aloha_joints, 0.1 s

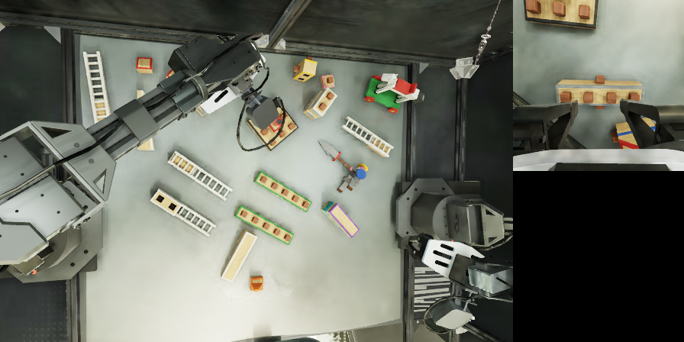R joints 8 -30 35 0 85 -60, -25 -273 197, -1 1 -100, -34 -94 -1, 34. L joints 39 25 -4 1 69 86, 305 120 66, 0 -1 -100, -71 70 -1, 49. Camera 144 198 711, -3 -24 -97, 1 -97 24
[0.680, 0.433, -0.068, 0.010, 1.205, 1.504, 0.91, 0.142, -0.519, 0.607, -0.003, 1.483, -1.054, 0.63]

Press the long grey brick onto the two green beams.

[0.680, 0.450, -0.050, 0.010, 1.176, 1.503, 0.92, 0.142, -0.519, 0.607, -0.003, 1.483, -1.054, 0.64]
